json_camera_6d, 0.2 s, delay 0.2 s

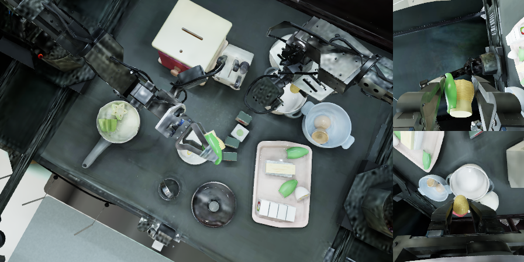R 244 -110 612, 28 22 93, -55 -76 34, 30. L 31 44 489, 79 61 -7, 13 -5 99, 39. Camera 717, 0 -12 -99
{"right": {"position": [0.244, -0.110, 0.612], "rotation": [-0.785, 0.613, 0.091, -0.552, -0.759, 0.344], "gripper": 0.030}, "left": {"position": [0.031, 0.044, 0.489], "rotation": [-0.597, 0.794, 0.120, 0.128, -0.053, 0.990], "gripper": 0.039}}

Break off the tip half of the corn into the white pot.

{"right": {"position": [0.249, -0.107, 0.624], "rotation": [-0.790, 0.606, 0.093, -0.541, -0.761, 0.357], "gripper": 0.000}, "left": {"position": [0.031, 0.044, 0.487], "rotation": [-0.599, 0.791, 0.123, 0.132, -0.054, 0.990], "gripper": 0.000}}
